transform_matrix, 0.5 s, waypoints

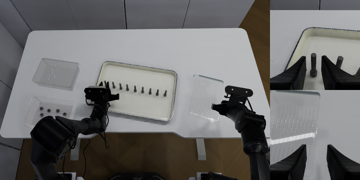R 279 -356 121, 56 -12 -82, -21 -98 0, 29. L 409 145 49, 95 -2 -32, -2 -100 1, 22. Camera -14 -14 869, 44 2 -90, 1 -100 -2
right matrix: 0.804 -0.206 0.558 0.279 -0.169 -0.979 -0.118 -0.356 0.570 0.001 -0.821 0.121; gripper: 0.029
left matrix: 0.324 -0.020 0.946 0.409 -0.001 -1.000 -0.021 0.145 0.946 0.006 -0.324 0.049; gripper: 0.022

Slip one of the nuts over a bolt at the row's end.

right matrix: 0.803 -0.205 0.559 0.279 -0.168 -0.979 -0.119 -0.356 0.572 0.002 -0.820 0.121; gripper: 0.030
left matrix: 0.494 0.136 0.859 0.354 0.434 -0.894 -0.108 0.231 0.753 0.426 -0.501 0.099; gripper: 0.029
